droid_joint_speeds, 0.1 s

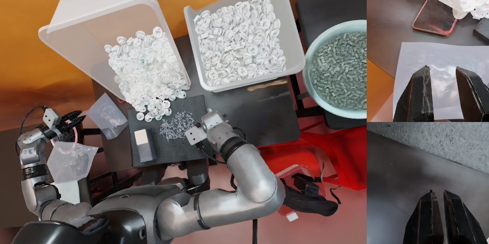R joints -92 -95 115 -26 14 10 47, 187 -238 65, -2 6 -100, 95 30 0, 6. L joints -38 76 -26 23 -40 16 -62, 331 244 115, 44 -62 -65, -81 -59 1, 20. Camera 181 -269 696, 7 20 -98, -20 -96 -21

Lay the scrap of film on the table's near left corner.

[0.12, 0.12, 0.05, 0.26, 0.00, -0.09, -0.09, 0.63, 0.00, 0.00, 0.00, 0.00, 0.00, 0.00, 0.00, 0.75]
